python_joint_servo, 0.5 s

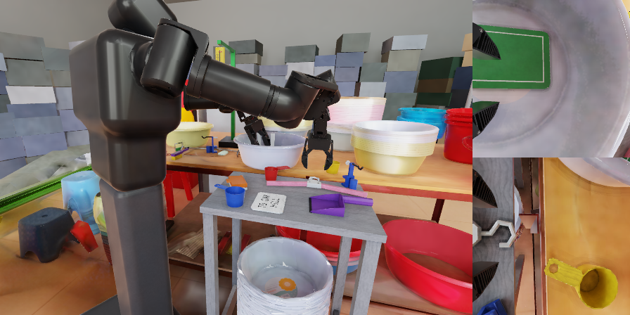R joints -70 -38 55 -73 -40 87 27, 583 -302 61, 23 13 -96, 46 -89 -1, 63. L joints -76 16 -76 -73 5 46 -56, 607 -17 83, 25 -35 -90, -96 0 -26, 51. Camera -275 -706 360, 68 68 -28, 71 -71 0
right.servo_j([-1.223, -0.656, 0.953, -1.272, -0.695, 1.512, 0.479])
right.gripper.move(0.063)
left.servo_j([-1.318, 0.283, -1.323, -1.279, 0.088, 0.805, -0.985])
left.gripper.move(0.051)

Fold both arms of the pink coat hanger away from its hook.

right.servo_j([-1.187, -0.595, 0.982, -1.159, -0.655, 1.414, 0.474])
right.gripper.move(0.062)
left.gripper.move(0.052)
